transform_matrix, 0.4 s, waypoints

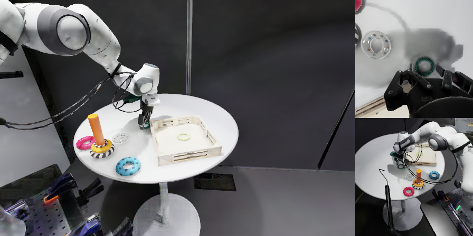R 635 262 9, -12 17 -98, 85 53 -1, 80. Camera 183 -488 530, 60 64 -49, 72 -69 -1
matrix: -0.516 0.848 -0.116 0.635 0.831 0.529 0.170 0.262 0.206 -0.009 -0.978 0.009; gripper: 0.080

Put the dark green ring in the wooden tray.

matrix: -0.511 0.853 -0.110 0.636 0.834 0.523 0.178 0.262 0.209 0.000 -0.978 0.009; gripper: 0.040
